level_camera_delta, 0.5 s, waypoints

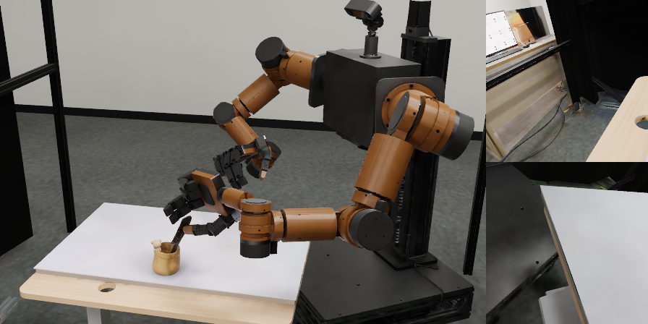R 33 746 1859, 45 63 -63, 88 -19 44, 66, tips -96 -70 152, -115 -138 154, -91 -158 152, -37 -90 42, -19 -109 35. L -185 741 1517, -72 55 -42, -66 -38 64, 49, tips -97 75 148, -102 124 153, -79 143 150, -37 91 42, -19 109 35. Camera 905, 0 34 94, 100 0 0

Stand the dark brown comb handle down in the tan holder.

R500500500500500500499t500500500i500500500m499499500r500500500l500500500 L518493504500500500512t500497503i491511501m491512501r500500500l500500499
